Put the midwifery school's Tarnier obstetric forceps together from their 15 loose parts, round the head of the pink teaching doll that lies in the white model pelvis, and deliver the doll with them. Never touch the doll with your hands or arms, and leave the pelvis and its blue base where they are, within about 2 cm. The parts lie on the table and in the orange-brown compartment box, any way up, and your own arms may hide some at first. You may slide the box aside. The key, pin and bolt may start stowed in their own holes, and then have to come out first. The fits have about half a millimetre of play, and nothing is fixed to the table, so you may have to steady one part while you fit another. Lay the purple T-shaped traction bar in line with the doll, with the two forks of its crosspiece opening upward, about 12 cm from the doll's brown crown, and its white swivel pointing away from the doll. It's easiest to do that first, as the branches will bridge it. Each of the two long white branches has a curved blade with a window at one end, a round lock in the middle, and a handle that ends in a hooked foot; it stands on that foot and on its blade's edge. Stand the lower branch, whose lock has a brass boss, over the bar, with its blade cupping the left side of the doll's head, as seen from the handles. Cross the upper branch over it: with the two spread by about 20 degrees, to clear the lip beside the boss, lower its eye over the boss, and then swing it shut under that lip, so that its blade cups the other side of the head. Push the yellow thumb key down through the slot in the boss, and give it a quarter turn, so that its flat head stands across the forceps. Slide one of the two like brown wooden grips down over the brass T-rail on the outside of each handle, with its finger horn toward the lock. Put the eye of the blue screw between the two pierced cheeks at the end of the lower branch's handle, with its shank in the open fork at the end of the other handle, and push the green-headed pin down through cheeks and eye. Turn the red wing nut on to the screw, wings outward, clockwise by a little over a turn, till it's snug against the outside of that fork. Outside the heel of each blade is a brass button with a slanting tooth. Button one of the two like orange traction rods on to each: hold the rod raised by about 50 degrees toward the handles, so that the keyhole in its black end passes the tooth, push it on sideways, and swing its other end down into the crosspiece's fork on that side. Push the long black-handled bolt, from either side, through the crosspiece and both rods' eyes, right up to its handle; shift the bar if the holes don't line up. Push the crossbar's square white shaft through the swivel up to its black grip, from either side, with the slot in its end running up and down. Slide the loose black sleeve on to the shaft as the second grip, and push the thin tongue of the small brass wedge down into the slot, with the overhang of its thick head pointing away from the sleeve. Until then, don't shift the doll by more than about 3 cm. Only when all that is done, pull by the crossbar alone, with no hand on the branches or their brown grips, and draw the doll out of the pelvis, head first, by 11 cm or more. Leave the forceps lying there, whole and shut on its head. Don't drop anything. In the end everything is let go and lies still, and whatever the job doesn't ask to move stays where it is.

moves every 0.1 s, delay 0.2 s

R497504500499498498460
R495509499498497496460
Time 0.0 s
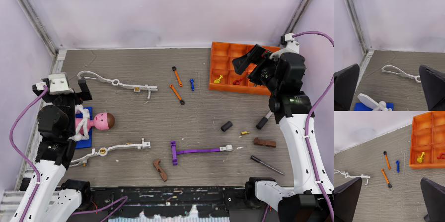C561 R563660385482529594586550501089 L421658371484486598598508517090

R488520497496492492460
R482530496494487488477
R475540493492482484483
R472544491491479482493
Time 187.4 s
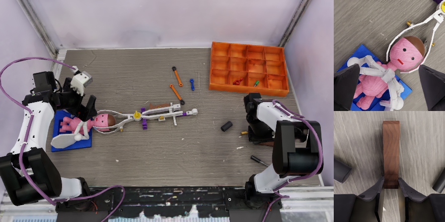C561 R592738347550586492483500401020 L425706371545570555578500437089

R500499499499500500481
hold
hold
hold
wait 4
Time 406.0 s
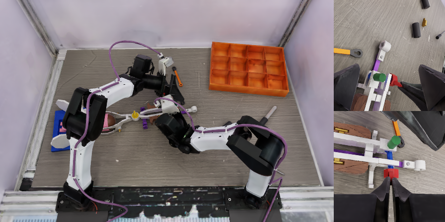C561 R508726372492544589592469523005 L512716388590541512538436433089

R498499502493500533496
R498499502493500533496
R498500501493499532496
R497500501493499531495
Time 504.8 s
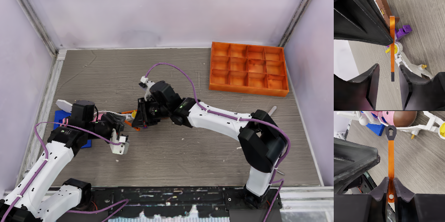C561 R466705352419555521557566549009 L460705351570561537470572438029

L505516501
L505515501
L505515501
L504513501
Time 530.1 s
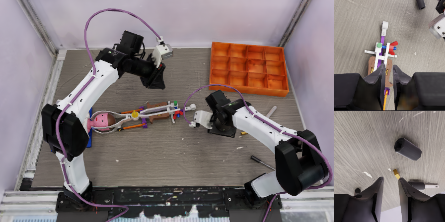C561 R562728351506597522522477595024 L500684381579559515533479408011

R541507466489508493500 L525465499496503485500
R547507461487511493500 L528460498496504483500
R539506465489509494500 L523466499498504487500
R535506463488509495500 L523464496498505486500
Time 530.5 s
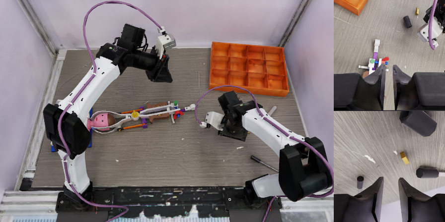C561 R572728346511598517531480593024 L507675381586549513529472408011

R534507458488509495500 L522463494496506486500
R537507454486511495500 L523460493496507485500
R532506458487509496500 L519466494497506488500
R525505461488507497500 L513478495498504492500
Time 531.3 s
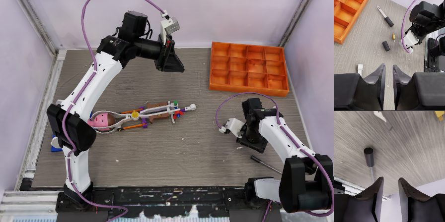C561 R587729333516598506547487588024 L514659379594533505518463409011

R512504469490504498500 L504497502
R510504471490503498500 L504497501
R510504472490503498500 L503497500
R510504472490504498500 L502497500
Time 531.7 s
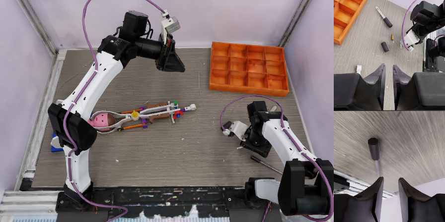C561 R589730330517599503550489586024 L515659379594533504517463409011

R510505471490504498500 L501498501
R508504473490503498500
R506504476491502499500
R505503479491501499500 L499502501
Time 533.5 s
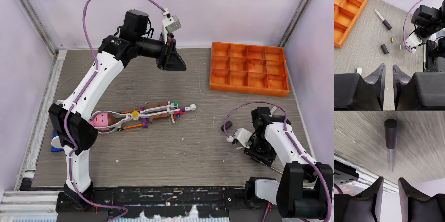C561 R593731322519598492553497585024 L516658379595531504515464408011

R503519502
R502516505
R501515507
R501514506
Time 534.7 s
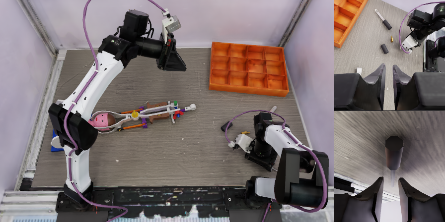C561 R595740320518598489552501585024 L516658379595531504515464408011

R499503503
R499503503
R499503503
R499502502
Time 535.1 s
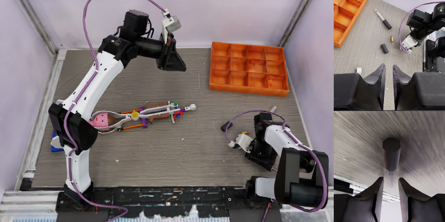C561 R596741320518598489552500585024 L516658379595531504515463408011

R499501501
hold
R499500500500500500476
R499500500500500500476
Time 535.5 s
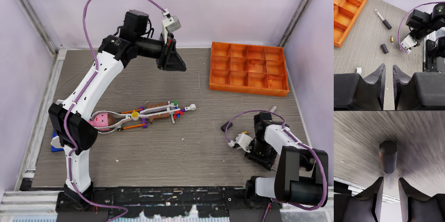C561 R596741321518598490552499586024 L516658379595531504515463408011

R499500500500500500486
R499500499500500500495
R499500499500500500495
R499500499500500500495
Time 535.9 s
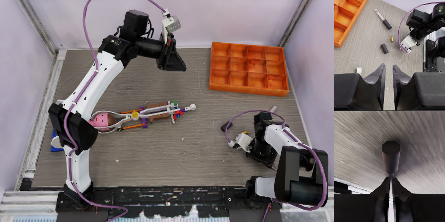C561 R596741321518598490552499586005 L516658379595531504515463408011

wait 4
R500497499 L513504500501499500515
R500494499 L525508501501497500515
R496486507503503502495 L524507502502497500511
R492478515507505504495 L518503504503498499500
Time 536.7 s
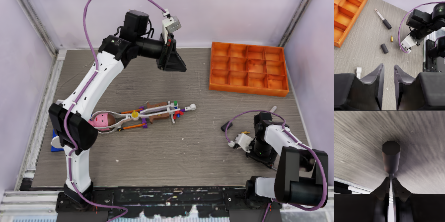C561 R596741321518598490552499586005 L517659379595532504516463408020

R486473528513509507495 L507496507503497498500
R481471539517512509495 L501493509504497498500
R482478532514510508495 L500493508504497498500
R478481532514510510495 L500493507504498499500
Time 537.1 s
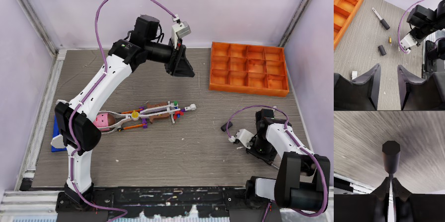C561 R594737325514599496556495583005 L522662377594533503516462409026

R475483533515511512495 L499493506503498499500
R479484530514510510495 L499494504
R477482537516510512495 L499494503
R474482541518511513495 L499494502
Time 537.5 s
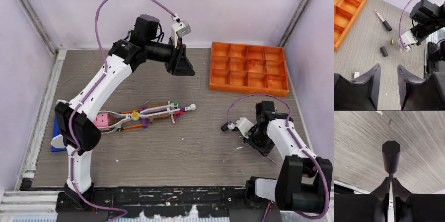C561 R588732333504600508565491575005 L523662378594533505517463409026

R477483540517509512495 L499494501
R474481545518509514495 L499495501
R471479547519509515495 L499496501
R474480543517507514495 L499498500
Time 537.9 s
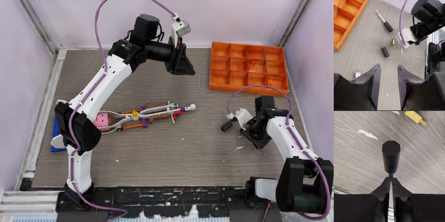C561 R583730339497599517572491569005 L523662379595532505517464408026

R470478546518507516495
R468476547518508517495
R471476544517507516495
R468473546517506518495
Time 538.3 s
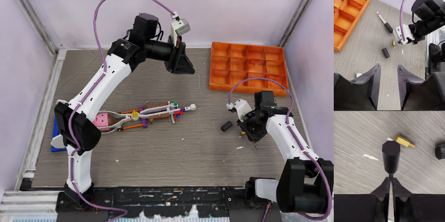C561 R575726348486595529579493561005 L523661379595532506518465408026

R466470547517506519495
R467470544516504518495
R464466545516503519495
R463463544516503521495
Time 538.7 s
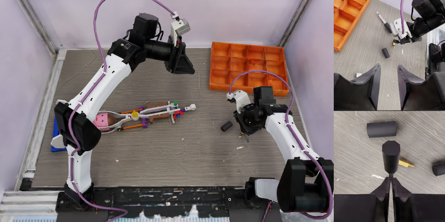C561 R568722356475588540583498556005 L523661379595532506518465408026

R465464541515503520495
R463460540516502521495
R461457539515501522495
R462456538515500521495
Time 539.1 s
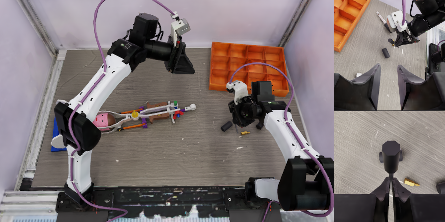C561 R560716363464580548585507552005 L523661379595532506518465408026

R460452537515499522495
R459449535514498523495
R461450532514497522495
R460447529513496522495
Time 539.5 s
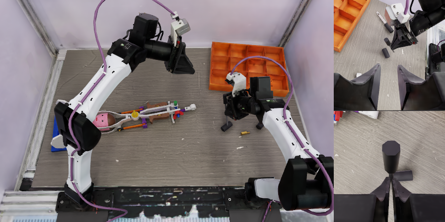C561 R551709369452570553584518551005 L523661379595532506518465408026

R460444526513495523495
R461445524512494522495
R460441521512493523495
R461441518512492522495
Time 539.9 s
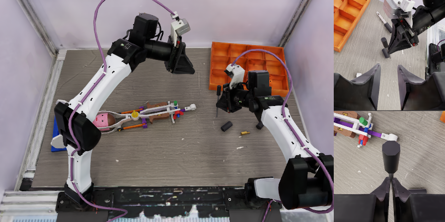C561 R542700373440557556579531554005 L523661379595532506518465408026

R462442515511492521495
R471450513511493517495
R475454511510493515495
R478458509510493513495
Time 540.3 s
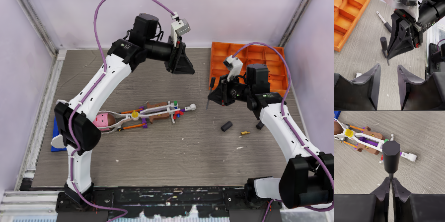C561 R534690375429545555570541558005 L522661379595532506518464408026

R478458508510493512495
R479459508510493511495
R482461508510494510495
R484464508509494508495
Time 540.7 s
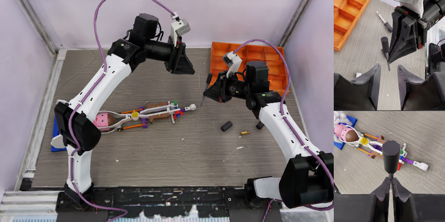C561 R530686375424538553565547560005 L522661379595532506518464408026

R485466507509495508495
R485466507509494507495
R486467506510495507495
R487468507510495506495
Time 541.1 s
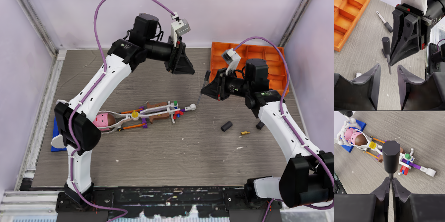C561 R528683375421534551561550561005 L522661379595532506518464408026

R489470507510496506495
R491472507509496505495
R492474507509497504495
R492475507509497503495
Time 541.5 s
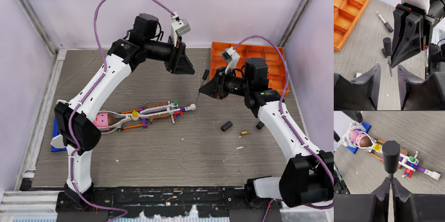C561 R527681375419531550559552562005 L522661379595532506518464408026

R493475508509497503495
R493476508510497503495
R494478507509497503495
R495486504506498502495
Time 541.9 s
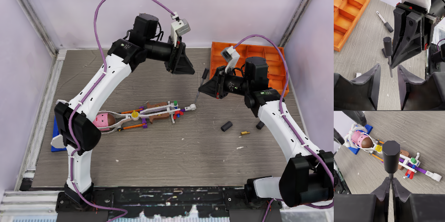C561 R526679375419530550558551564005 L522661379595532506518464408026

R497493502503499501495
hold
hold
R501503500
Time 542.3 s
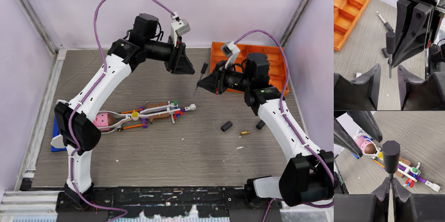C561 R524674376417524550555548569005 L522661379595532506518464408026

R501502500
R501502500
R501502500
R501502499
R501502499
R501502500
R501502500
R501502500
R501502500
R501502500
R501502499
R501502499
R501502499
R501502499 L507500501
R501502500 L514500501500502500500
L518501502
L520504503
L517515503498501502500
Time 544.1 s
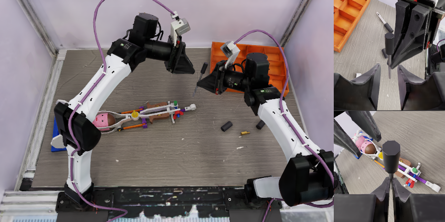C561 R524674376417524550555548568005 L523659379595531506517466408026

L516521505496500503500
L515520507497499502500
L516518508497498502500
L517516508
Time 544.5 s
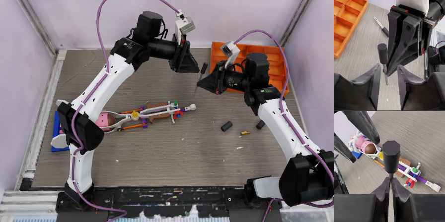C561 R524674376417525550555548568005 L526658378595530504515466407026

L517517509
L517518510499498502500
L515515510
L512512510
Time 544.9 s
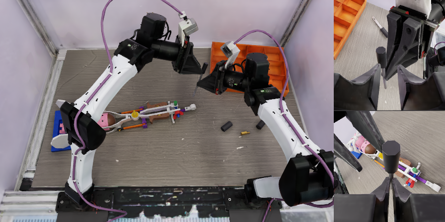C561 R524674376417525550555548568006 L529660378595530504515464408026

L510510509
L509510509
L509511509
L508511509
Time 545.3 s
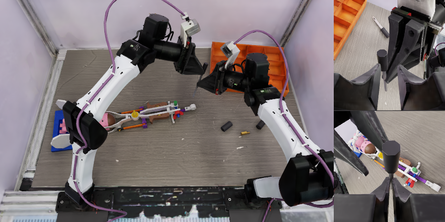C561 R524674376417525550555548568006 L530660378595530504515464408026

L507511507
L505508504
L502503502
L500498500
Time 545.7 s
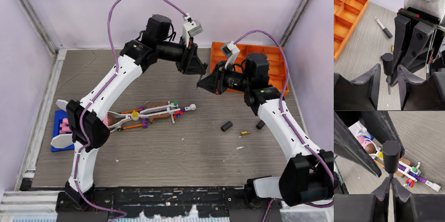C561 R524674376417525550555548568006 L532664380595532505517464408026

L499496500
L499497500
L499497499
hold
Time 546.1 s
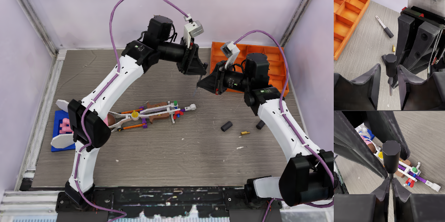C561 R524674376417525550555548568006 L532664380595532505517465408026

hold
L499499499500501500474
L499500499500501500474
L499500500500500500484
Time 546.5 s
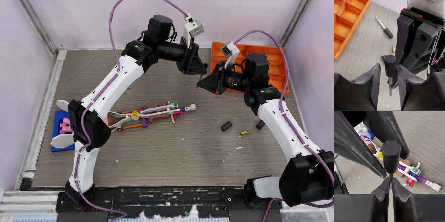C561 R524674376417525550555548568006 L532663380595531505517465408021

L499500500500500500487
L499500500500500500487
L499500500500500501487
hold
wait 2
